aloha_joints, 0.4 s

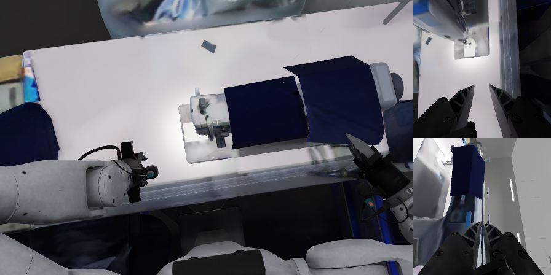R joints -93 19 8 -112 -25 -3 -78, 252 -349 249, 88 47 -11, 12 0 99, 1. L joints 136 58 -95 -139 -67 12 12, 268 148 156, 25 -26 -93, -97 0 -26, 28. Camera 148 3 1108, 18 -3 -98, -14 -99 0
[2.366, 1.010, -1.654, -2.421, -1.165, 0.209, 0.211, 0.34, -1.616, 0.327, 0.147, -1.957, -0.428, -0.052, -1.359, 0.02]

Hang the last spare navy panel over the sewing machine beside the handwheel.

[2.366, 1.010, -1.654, -2.421, -1.165, 0.209, 0.211, 0.35, -1.576, 0.280, 0.076, -1.920, -0.459, -0.021, -1.399, 0.00]
